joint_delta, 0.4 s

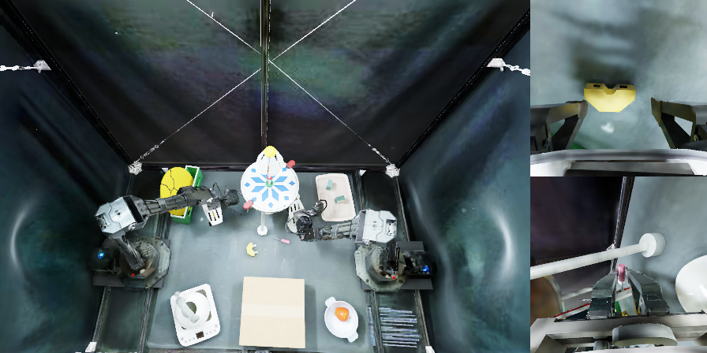R joints -15 21 39 72 -55 56, 269 -97 71, 88 29 -38, -34 -18 -92, 12. L joints 36 8 31 0 50 13, 192 212 31, -1 1 -100, -92 -39 1, 66. Camera -204 -2 1250, 43 0 -90, 1 -100 1

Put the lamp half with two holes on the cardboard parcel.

R491512476498508490488 L517503486500516516501
